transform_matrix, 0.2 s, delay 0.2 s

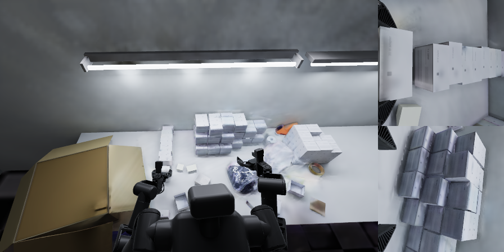R 488 -323 245, 81 23 -54, 28 -96 0, 108. L 466 251 77, 71 -3 -70, -3 -100 1, 96. Camera -90 72 1263, 64 -2 -77, -3 -100 0
right matrix: 0.518 0.279 0.809 0.488 0.155 -0.960 0.233 -0.323 0.841 0.004 -0.540 0.245; gripper: 0.108
left matrix: 0.703 -0.031 0.710 0.466 -0.017 -1.000 -0.026 0.251 0.711 0.006 -0.703 0.077; gripper: 0.096

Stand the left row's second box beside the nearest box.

left matrix: 0.703 -0.022 0.711 0.398 -0.011 -1.000 -0.020 0.251 0.711 0.007 -0.703 0.074; gripper: 0.081
